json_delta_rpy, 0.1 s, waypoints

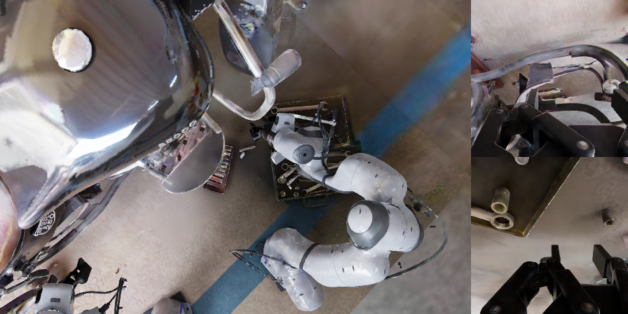R 491 -428 66, 58 8 -81, -11 99 3, 47. L 348 323 367, 47 1 -88, -2 100 0, 88. Camera 314 -201 1399, 8 -6 -100, -50 -87 1

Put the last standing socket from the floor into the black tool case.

{"right": {"position": {"x": -3.3, "y": 28.7, "z": -7.2}, "rotation": {"roll": -1.7, "pitch": 2.8, "yaw": 1.1}}}
